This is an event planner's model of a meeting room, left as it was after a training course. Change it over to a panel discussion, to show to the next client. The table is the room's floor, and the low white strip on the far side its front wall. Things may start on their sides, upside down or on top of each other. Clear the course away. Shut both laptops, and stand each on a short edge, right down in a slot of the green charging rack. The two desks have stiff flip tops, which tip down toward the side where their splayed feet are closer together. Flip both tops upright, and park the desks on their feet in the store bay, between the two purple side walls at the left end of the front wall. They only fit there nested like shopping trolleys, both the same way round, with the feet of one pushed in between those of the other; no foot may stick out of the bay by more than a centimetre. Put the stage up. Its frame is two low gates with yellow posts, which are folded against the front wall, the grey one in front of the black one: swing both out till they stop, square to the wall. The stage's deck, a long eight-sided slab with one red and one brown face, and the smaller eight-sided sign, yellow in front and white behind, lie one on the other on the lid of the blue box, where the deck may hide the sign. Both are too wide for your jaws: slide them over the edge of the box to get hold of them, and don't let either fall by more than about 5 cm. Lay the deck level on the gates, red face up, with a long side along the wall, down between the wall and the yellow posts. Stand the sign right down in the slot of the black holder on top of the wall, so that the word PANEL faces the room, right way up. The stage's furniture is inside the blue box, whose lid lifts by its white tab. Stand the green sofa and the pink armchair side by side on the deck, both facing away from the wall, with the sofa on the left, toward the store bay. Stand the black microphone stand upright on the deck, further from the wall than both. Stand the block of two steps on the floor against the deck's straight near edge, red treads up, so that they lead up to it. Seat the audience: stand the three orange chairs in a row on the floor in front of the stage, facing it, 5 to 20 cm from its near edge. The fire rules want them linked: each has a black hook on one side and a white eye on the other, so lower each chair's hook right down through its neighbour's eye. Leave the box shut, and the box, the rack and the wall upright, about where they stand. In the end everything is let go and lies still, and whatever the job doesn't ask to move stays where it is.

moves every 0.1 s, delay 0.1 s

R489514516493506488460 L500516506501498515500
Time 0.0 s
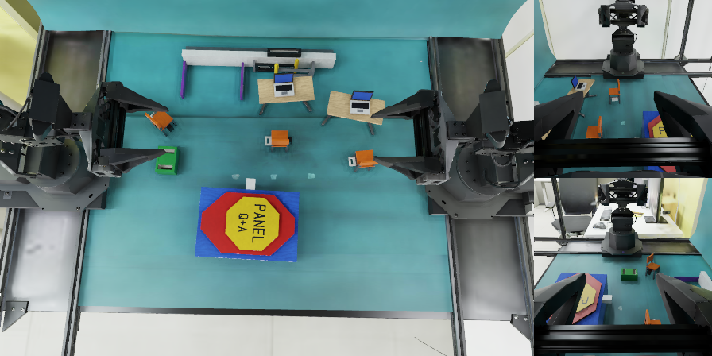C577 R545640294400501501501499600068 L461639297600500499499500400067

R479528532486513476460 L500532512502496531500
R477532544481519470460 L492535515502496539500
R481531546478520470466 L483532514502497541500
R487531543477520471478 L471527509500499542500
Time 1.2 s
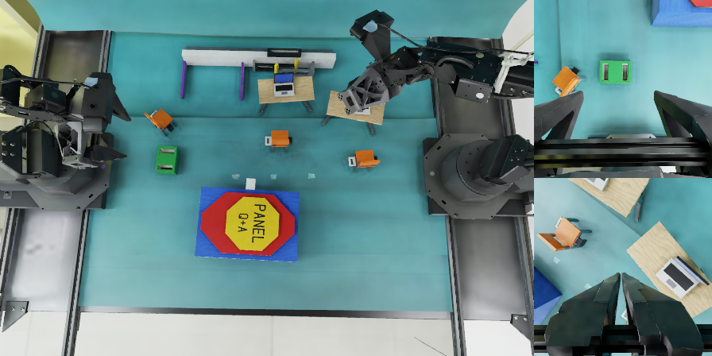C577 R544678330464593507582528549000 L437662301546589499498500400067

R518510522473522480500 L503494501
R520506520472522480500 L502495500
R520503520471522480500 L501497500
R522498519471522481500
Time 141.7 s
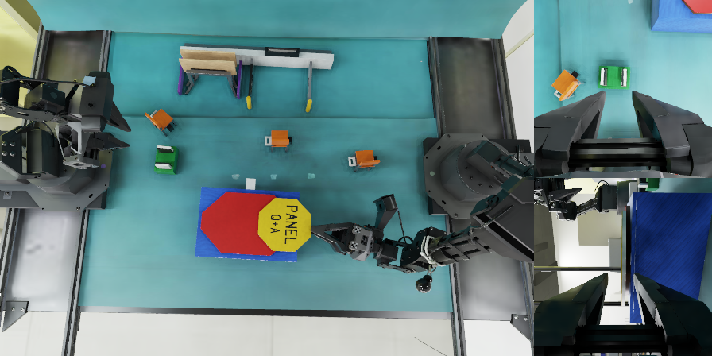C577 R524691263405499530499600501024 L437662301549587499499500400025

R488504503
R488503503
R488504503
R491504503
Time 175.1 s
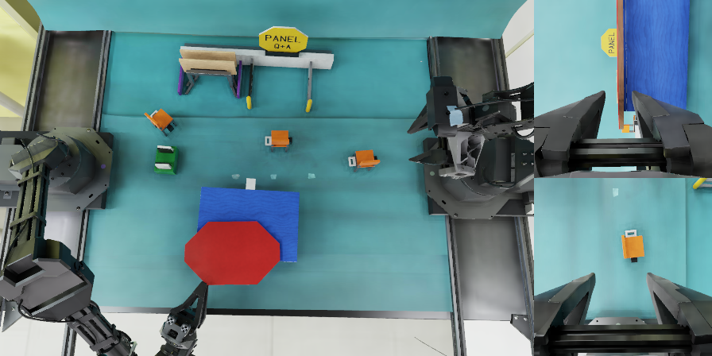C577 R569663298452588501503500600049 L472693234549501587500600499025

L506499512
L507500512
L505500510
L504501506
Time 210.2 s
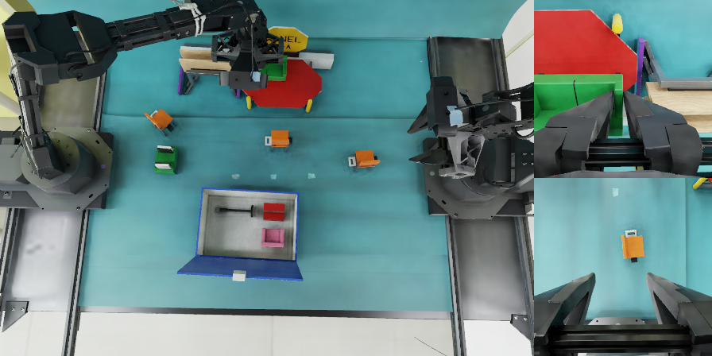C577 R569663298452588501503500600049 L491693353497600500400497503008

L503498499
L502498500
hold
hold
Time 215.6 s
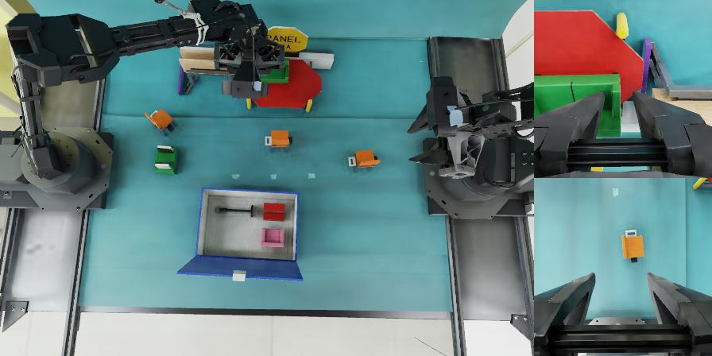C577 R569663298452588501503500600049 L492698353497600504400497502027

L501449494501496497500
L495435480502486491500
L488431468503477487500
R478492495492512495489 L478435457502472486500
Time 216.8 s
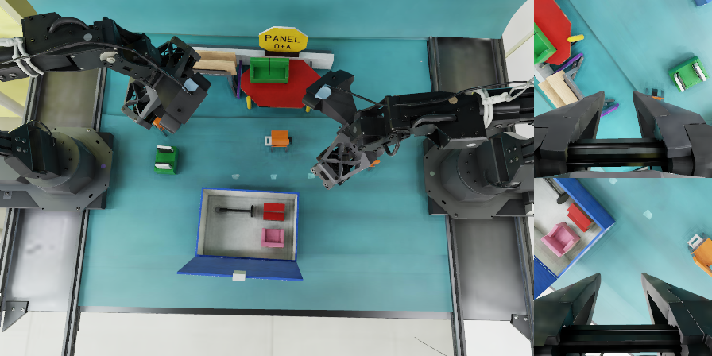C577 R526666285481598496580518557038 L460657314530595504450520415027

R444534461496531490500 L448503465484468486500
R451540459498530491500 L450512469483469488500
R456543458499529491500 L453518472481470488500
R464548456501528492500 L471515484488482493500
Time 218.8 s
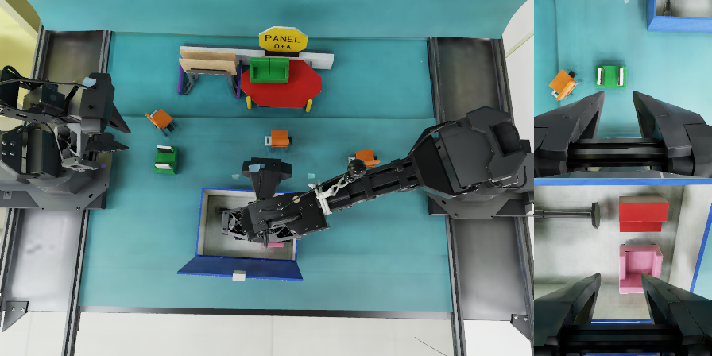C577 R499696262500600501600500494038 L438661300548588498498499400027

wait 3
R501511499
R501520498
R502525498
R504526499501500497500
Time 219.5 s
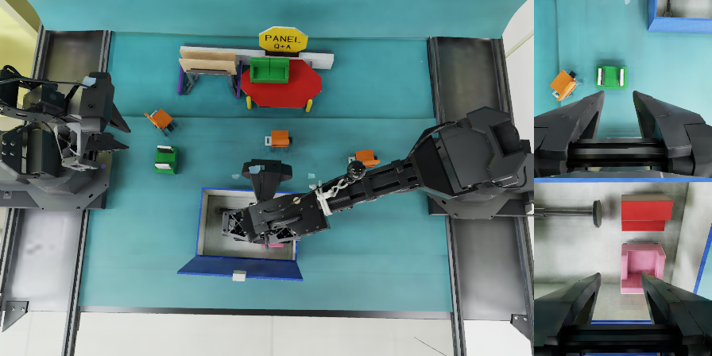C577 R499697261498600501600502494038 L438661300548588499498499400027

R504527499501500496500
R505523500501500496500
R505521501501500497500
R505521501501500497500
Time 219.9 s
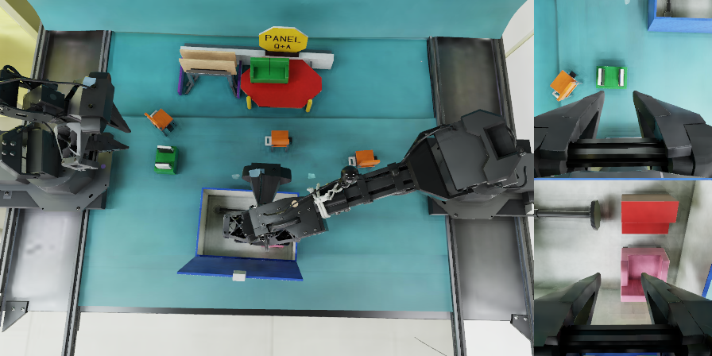C577 R499701261498600501600502494038 L438661300548588499498499400027

R504522502501500497500
R504522501501500497500
R503517501
R502511501
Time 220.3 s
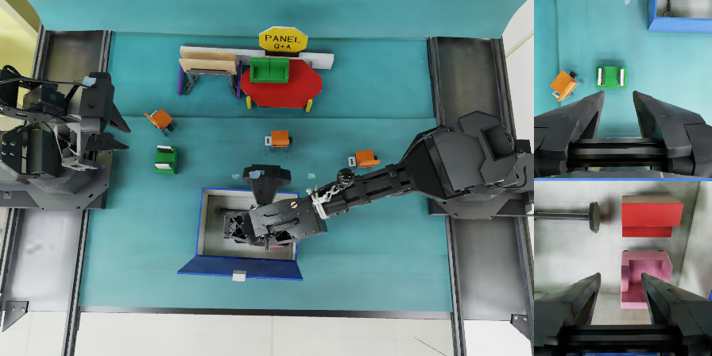C577 R499704261498600501600502494038 L438661300548588499498499400027

R503510501
R502509500
R501509501
R501509500
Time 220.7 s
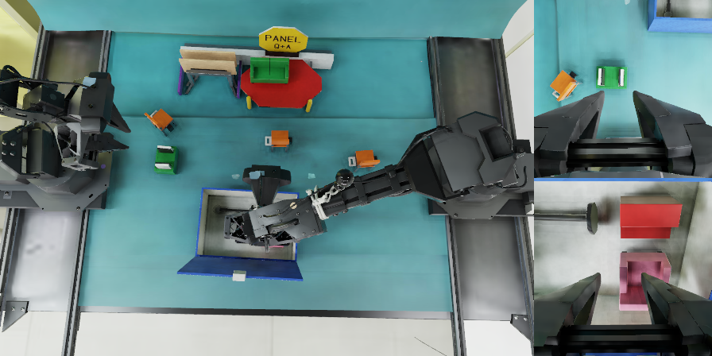C577 R499704261499600501600501495038 L438661300548588499498499400027

R501510500
R501510501
R501507500
R500504500
R499502500
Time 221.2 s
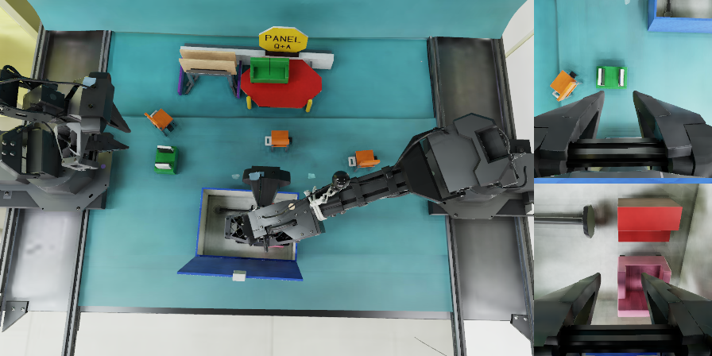C577 R500706261501600502600499495038 L438661300548588499498499400027

hold
hold
hold
hold
R500500501500500501462
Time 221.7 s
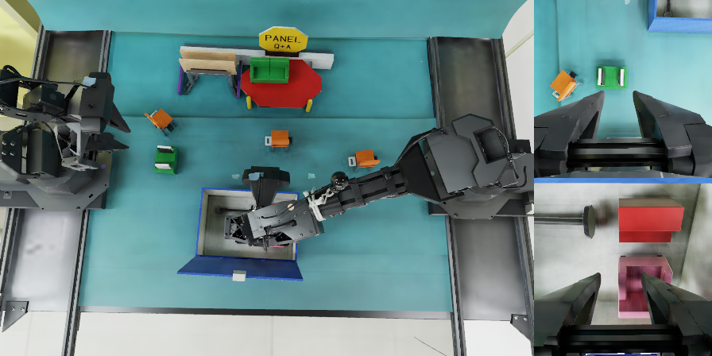C577 R499706261501600502600499495038 L438661300548588499498499400027

R500500500500500501462
R501500500500501500477
R502501501500500500493
R502500500500500500493
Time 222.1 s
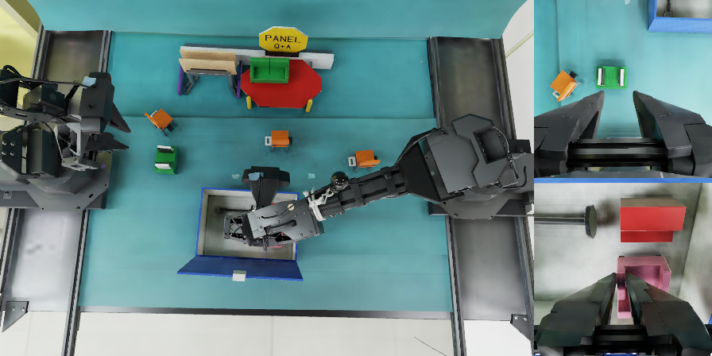C577 R499706261500600502600500494008 L438661300548588499498499400027

R502501501500500500493
hold
hold
R502481500
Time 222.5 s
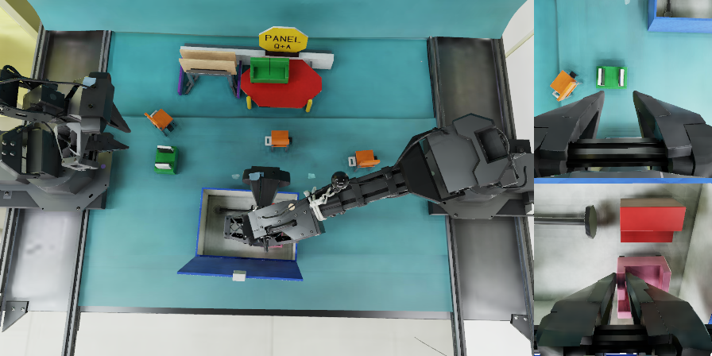C577 R499706261499600501600501494008 L438661300548588499498499400027

R502463501
R500446500
R495436498499500503494
R493433503500493505494
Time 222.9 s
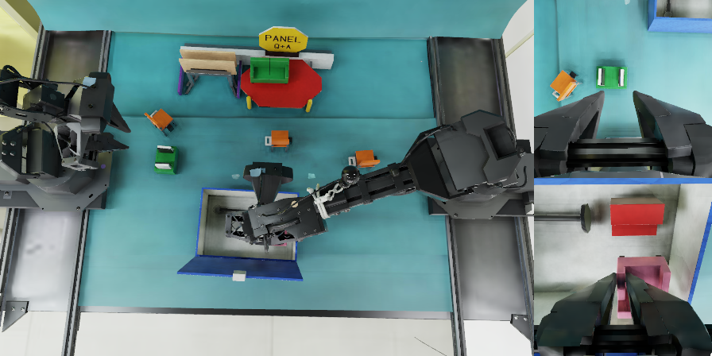C577 R501695261503600503600497494007 L438661300548588499498499400027

R492433509501486506494
R492442525503475506494
R494454539505466505494
R497468554507463502494
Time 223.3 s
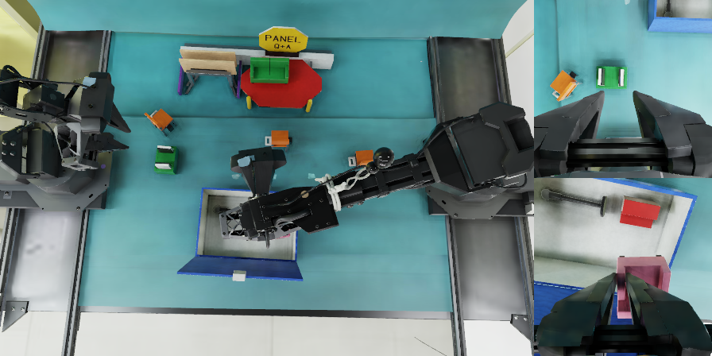C577 R500680264500600505598499519007 L438661300548588499498499400027

R500475561508464500494
R506483562507464496494
R511490561506463493494
R515493560505463492494
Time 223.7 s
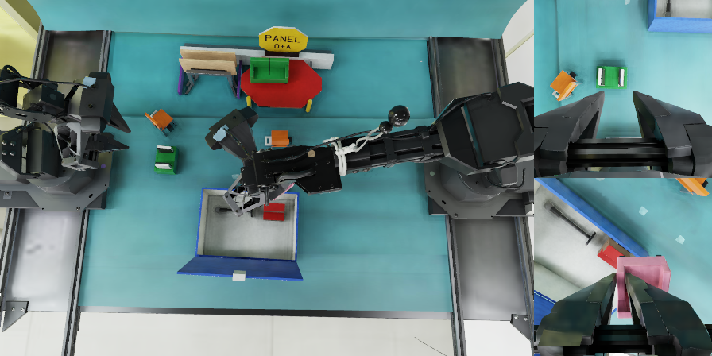C577 R502674286502599512572490569007 L438661300548588499498499400027

R518496559504463491494
R520499557502463490494
R522500556501464489494
R524502554499464488494
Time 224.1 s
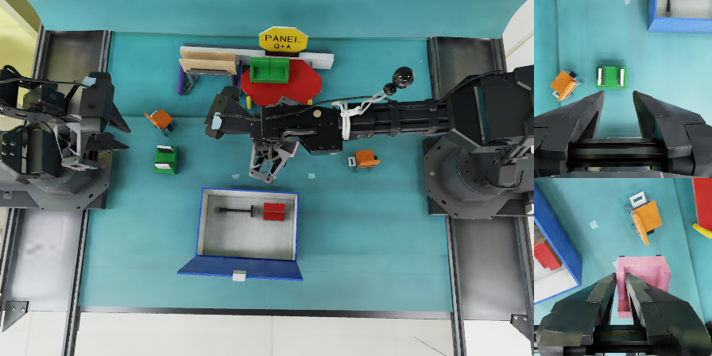C577 R509675302508598516533482593007 L438661300548588499498499400027

R525503552497464488494
R527505549495465489494
R528506547494465489494
R528507545492465490494
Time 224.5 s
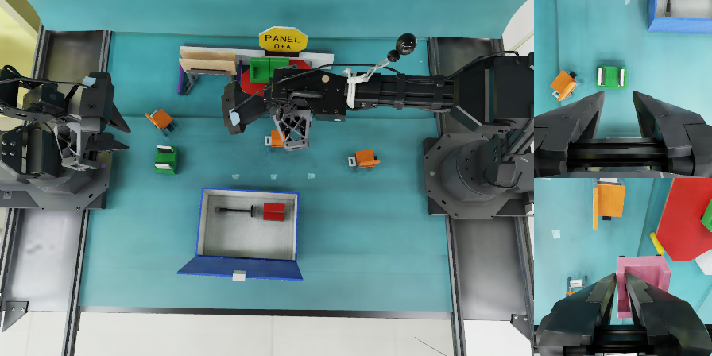C577 R520678321519597516476489596007 L438661300548588499498499400027

R528508542490464491494
R526509539489464493494
R526511537488465494494
R523514534487465496494
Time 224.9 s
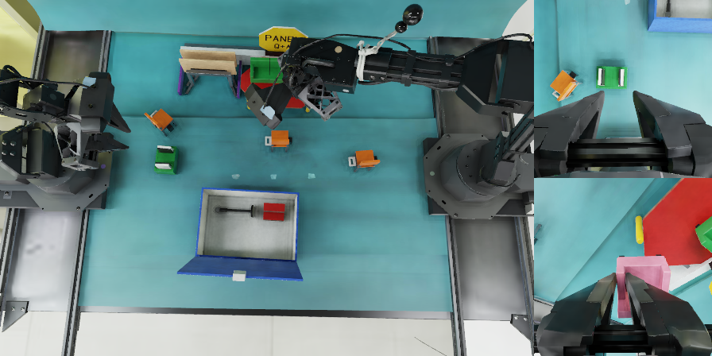C577 R530683334524596511433508574007 L438661300548588499498499400027

R521515532486464499494
R514516530486464504494
R508517529486465507494
R491516528490467514494
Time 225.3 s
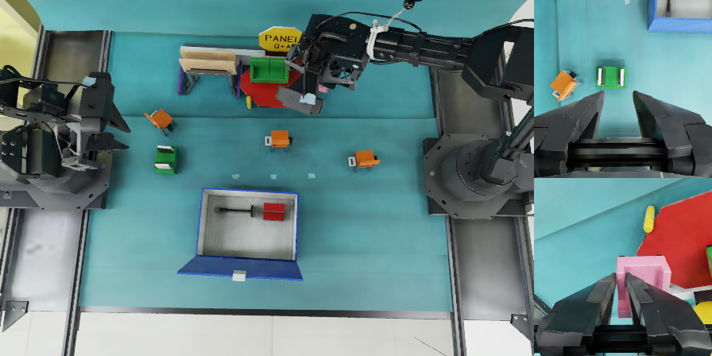C577 R536689345519598503406517531007 L438661300548588499498499400027

R478516529493469520494
R481512519496482515494
R491509509497495507494
R498507502
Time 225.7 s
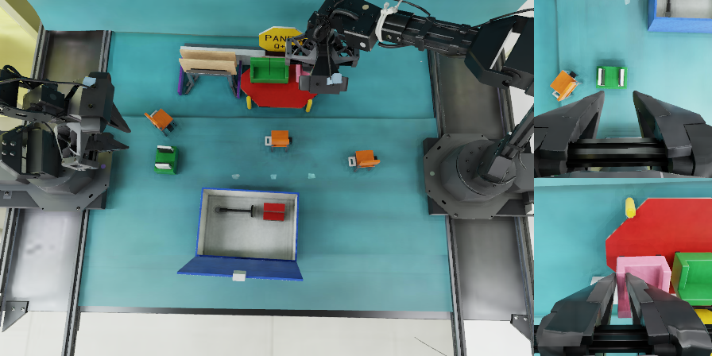C577 R530691352500600501400500503007 L438661300548588499498499400027

R500506501
R500505501
R501506501
R501504502
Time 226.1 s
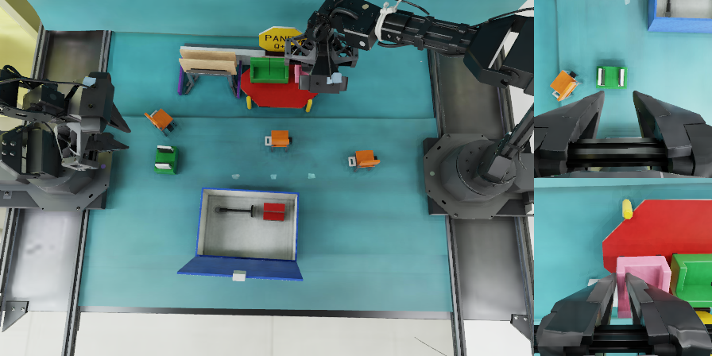C577 R530693351500600499400500503007 L438661300548588499498499400027

R500502502
hold
hold
hold
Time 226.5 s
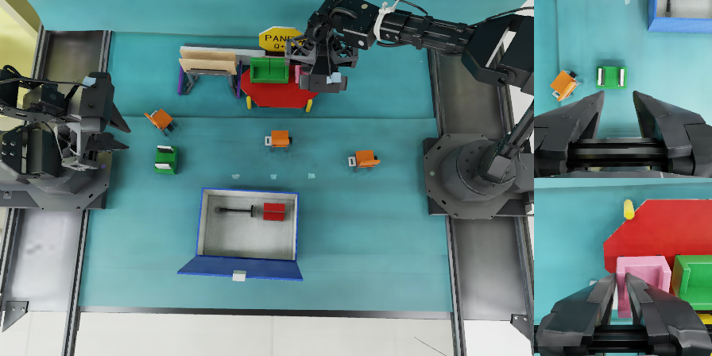C577 R531693352501600498400501504007 L438661300548588499498499400027

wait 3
R498505502502501500494
R497509503503502500494
R497511503504502499494
R499511501503501499494
R500511498
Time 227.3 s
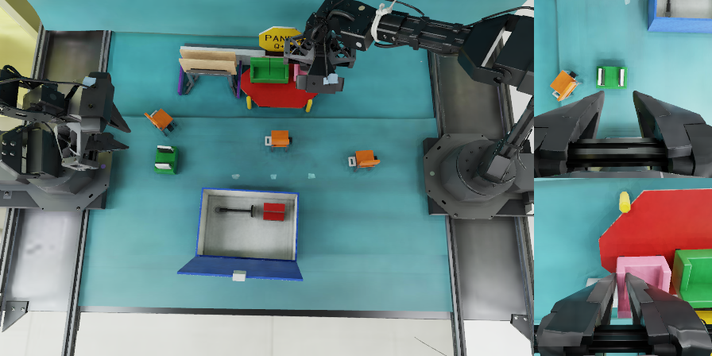C577 R530696354500600502400500506007 L438661300548588499498499400027

R500511496
R501510495
R500505495
R499502495500500500494
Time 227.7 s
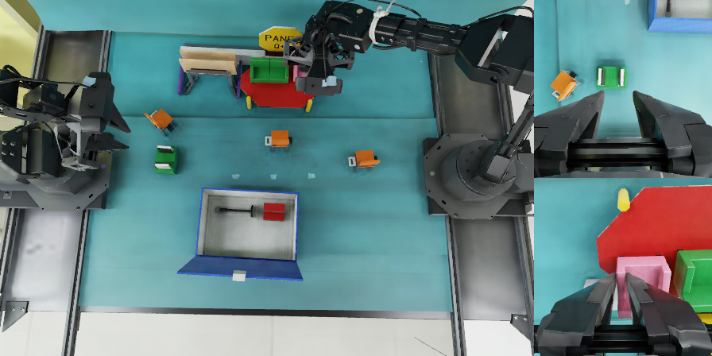C577 R530697354500600503400500506007 L438661300548588499498499400027

R499502495
R499502495
R499502495
R499502496
R499502495
R499502495
R499502496
R499502496
R499502495
R499502495
R499502495
R499501496
R499502495
R499501498 L520495500495487505534
R499500500 L541490499490474509534
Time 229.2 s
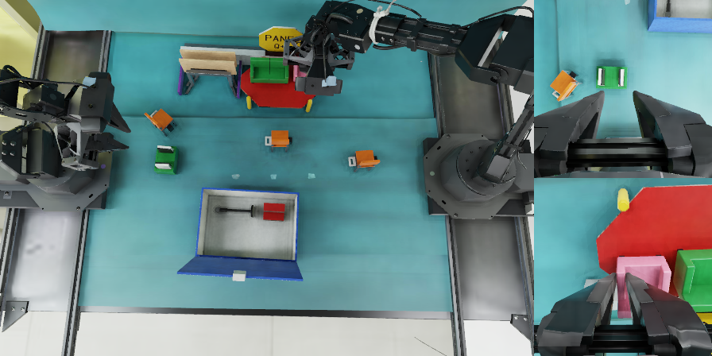C577 R530697354500600503400500507007 L439660301547589499505497400040

R499500500500499500521 L559493494488468511521
R500500500500499499521 L566497491490466511500
R499488500500499500515 L569506487493465509500
R499477500 L569512483495465508500
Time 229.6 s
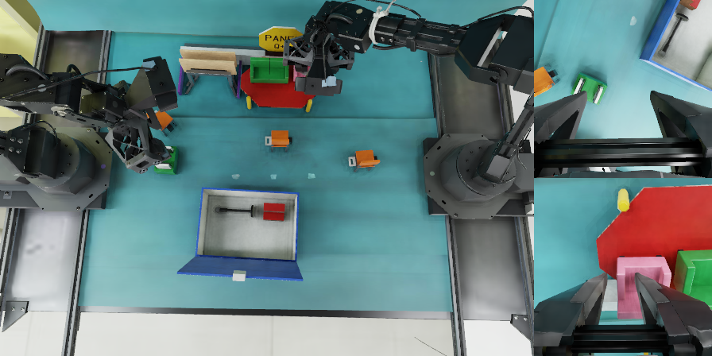C577 R530697354501600502400501507027 L461661298532595504549487414060

R500460494501504502500 L566519478497467506500
R501446488502507504500 L563524476499468505500
R506440470503518509500 L558531472501469503500
R511440453503527513500 L555534470502471501500
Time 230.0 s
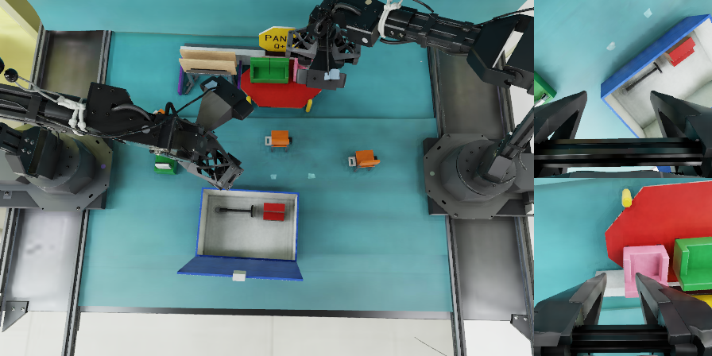C577 R531687352500600503401499515027 L481670290521597511579490440060

R520448440500532515500 L549539468503472499500
R527455437498534515500 L545541468504473498500
R534463440495535516500 L540544467505474496500
R538470441493535516500 L536546466505474495500
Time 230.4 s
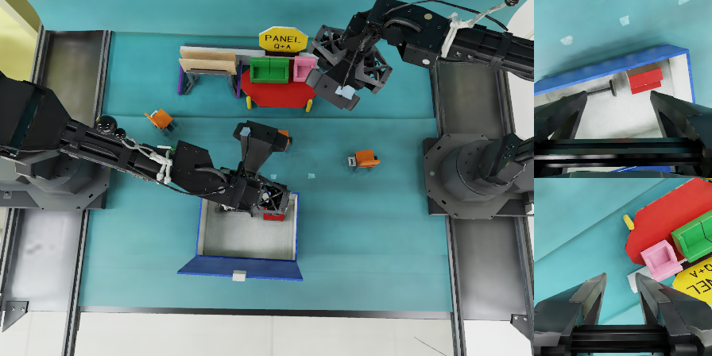C577 R538668333485599507418483555027 L498687279514597521596492474060

R542479445489535516500 L522526478503485496500
R542486447488534516500 L510505490502495497500
R543495452485534515500 L505490500501499497500
R543501454483533515500 L503487502501499497500
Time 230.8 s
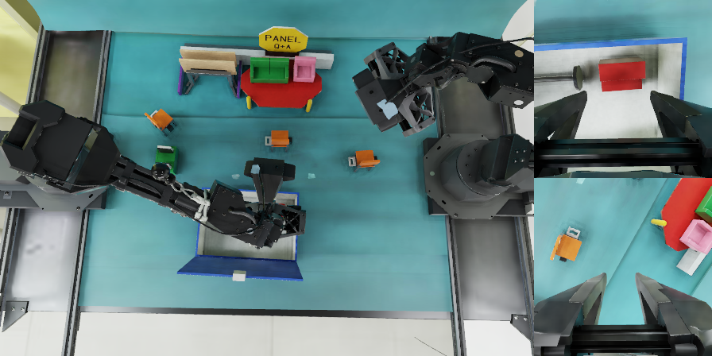C577 R554659312466594507463480591027 L505699271511596526599491491060

R543509460481531514500 L502488503
R541514463479530514500 L502488503
R525513478486519508500 L502488501
R510510490494507502500 L501489500
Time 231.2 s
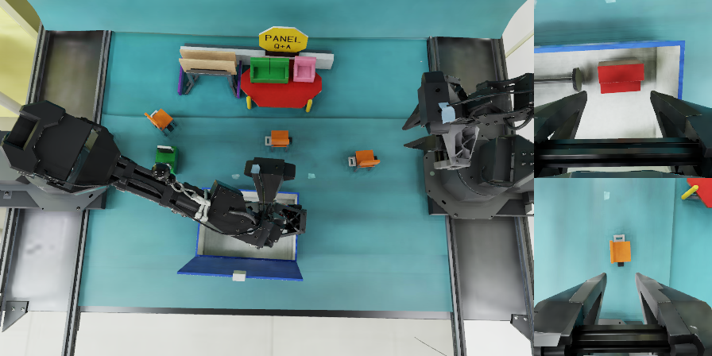C577 R567661300452588504499495600027 L505699272511596527599491491060

R501507498 L501491501
R498505499 L502494499
R498504499 L501497500
R498504499
